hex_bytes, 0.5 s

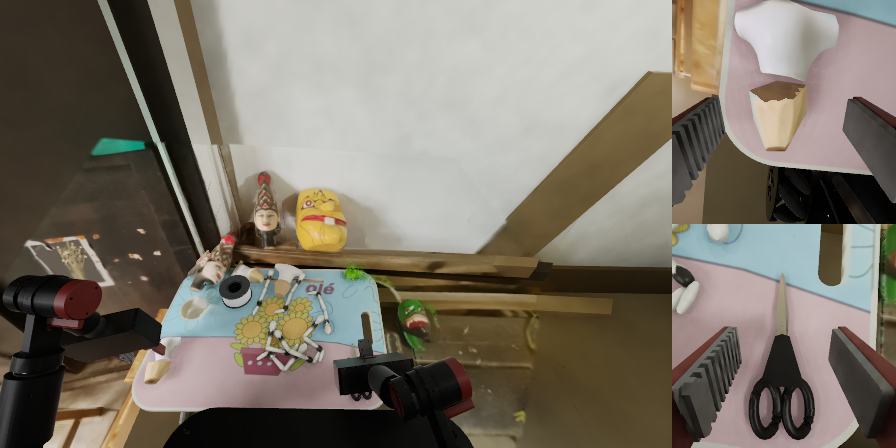R 82 673 298, -8 84 54, 99 0 14, 45. L -397 647 297, 8 98 17, 97 -12 20, 62. Base. Camera 739, 2 65 76, 100 -4 0

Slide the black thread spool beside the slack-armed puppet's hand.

8008008008008008005949578F489B81687182F202800800800
